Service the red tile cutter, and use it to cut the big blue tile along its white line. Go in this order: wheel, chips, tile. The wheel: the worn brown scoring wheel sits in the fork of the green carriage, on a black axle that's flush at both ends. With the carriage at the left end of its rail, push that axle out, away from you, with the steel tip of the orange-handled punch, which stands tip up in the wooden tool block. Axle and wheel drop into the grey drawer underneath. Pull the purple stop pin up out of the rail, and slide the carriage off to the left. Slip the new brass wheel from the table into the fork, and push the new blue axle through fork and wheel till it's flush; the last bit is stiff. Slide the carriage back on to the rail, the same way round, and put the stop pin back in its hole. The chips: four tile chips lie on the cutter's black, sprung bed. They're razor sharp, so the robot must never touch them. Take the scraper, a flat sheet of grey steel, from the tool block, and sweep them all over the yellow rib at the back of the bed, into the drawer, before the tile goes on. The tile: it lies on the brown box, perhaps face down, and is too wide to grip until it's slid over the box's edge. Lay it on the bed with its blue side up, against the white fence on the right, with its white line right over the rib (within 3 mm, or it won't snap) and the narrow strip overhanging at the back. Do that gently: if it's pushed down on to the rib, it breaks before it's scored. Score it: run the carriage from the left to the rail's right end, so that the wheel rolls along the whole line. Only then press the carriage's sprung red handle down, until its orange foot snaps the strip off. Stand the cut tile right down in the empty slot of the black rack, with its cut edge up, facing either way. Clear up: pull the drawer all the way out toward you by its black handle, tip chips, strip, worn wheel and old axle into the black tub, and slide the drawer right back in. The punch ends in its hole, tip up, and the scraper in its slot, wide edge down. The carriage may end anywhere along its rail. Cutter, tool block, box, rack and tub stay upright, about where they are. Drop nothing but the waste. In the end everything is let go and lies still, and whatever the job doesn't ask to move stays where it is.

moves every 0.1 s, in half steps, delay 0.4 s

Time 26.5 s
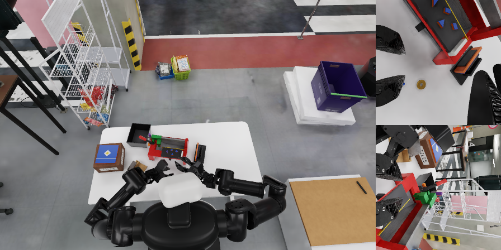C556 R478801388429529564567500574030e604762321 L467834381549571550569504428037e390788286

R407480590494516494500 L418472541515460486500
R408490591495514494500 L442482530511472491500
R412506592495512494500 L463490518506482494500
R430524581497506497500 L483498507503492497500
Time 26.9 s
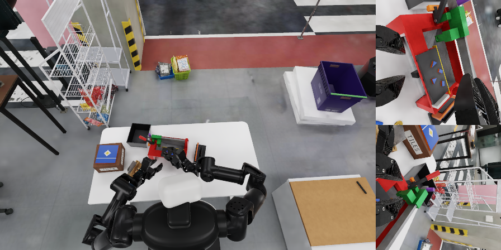C556 R459799405438538569575500566030e582768337 L447825393535556575590503456037e393790271

R445530569 L493500502
R469530547 L496502499
R479518527
R488504511
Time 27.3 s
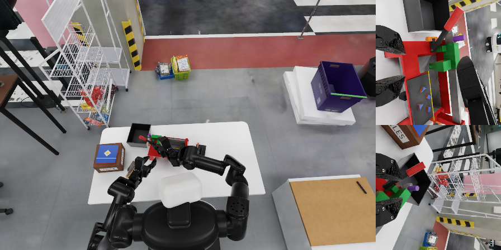C556 R441799422445542572579500561030e560769346 L439822397527550582595500469037e397793266

R494500505
R496498499
R496496499
R496496499
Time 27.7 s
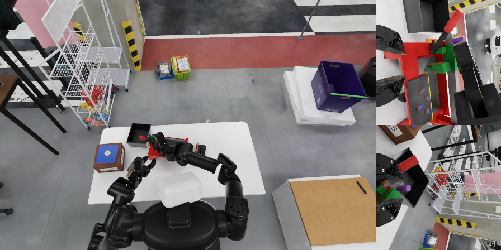C556 R437804429445542572580500560030e551768348 L439823397526550582595500469037e397793265

R496496499
R496498499
hold
hold
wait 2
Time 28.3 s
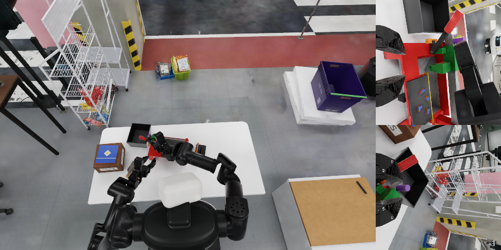C556 R437804429445542572580500560030e550768348 L439823397526550582595500470037e397793265

R494504506
R489510513
R485520522
R483526528
R487522521
R493514515
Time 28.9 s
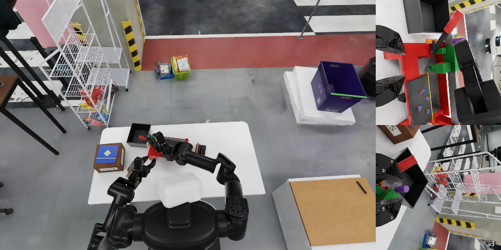C556 R435804430445542572579500561030e548768348 L438823397526550582595500470037e397793265

R498506508501502498470
R499502504500502500470
R500502500500500500479e502490507
R502502501500500500487e504490508
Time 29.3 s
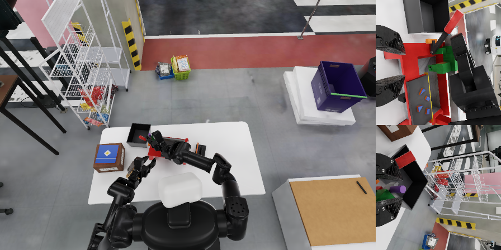C556 R433808434445542572580500561030e544767348 L438823397526550582595500470037e397793265

R502502501501500498487
R502502501500500500487
R502486501 L510490509503494499500
R502470501 L521482519505488497500
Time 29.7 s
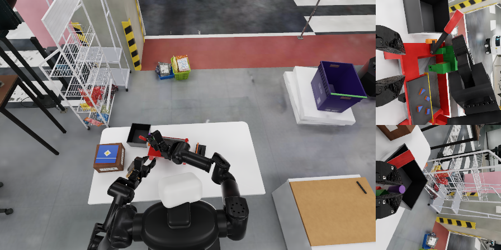C556 R432808435445542573580499560013e543767348 L438823397526550582595500470037e397793265

R512444502 L544464545511480497500
R523432501 L558454569514472496500
R551446504 L555466578510484495500
R570466503 L540486578504496495500
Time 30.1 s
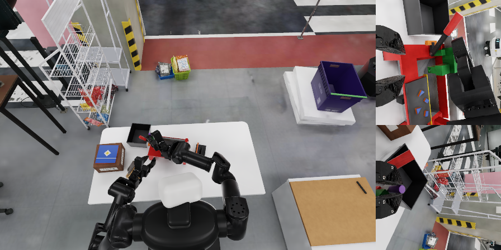C556 R432806434446542573580500560013e545765349 L439821399523549584597500474037e401795268

R564490503 L513496559
R538492499 L509496537
R512498495 L505500516
R505500497 L505500506e493496508
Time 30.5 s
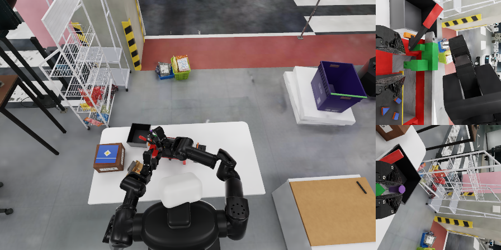C556 R441796435446542573580499560013e552762351 L447816413512543589599500487037e412801277

L506500500e491498503
hold
hold
hold
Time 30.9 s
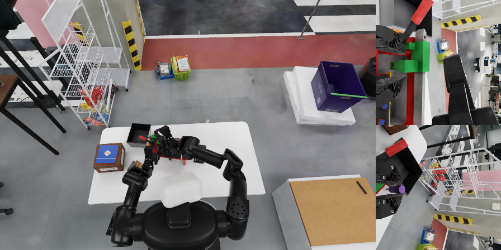C556 R446795435446542573580499560013e558762351 L448815418512543589599499487037e414801284

hold
hold
hold
hold
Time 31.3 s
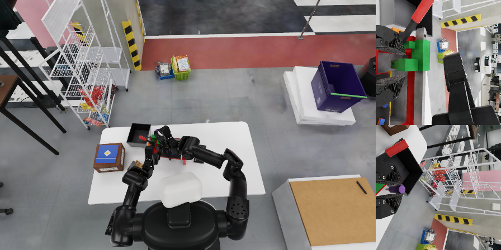C556 R446796435446542573580500560013e558762350 L448815418512543590599499487037e413801284

L501504509
L502508520
L505514531
L507518538
L507514530
L507508519e491494520
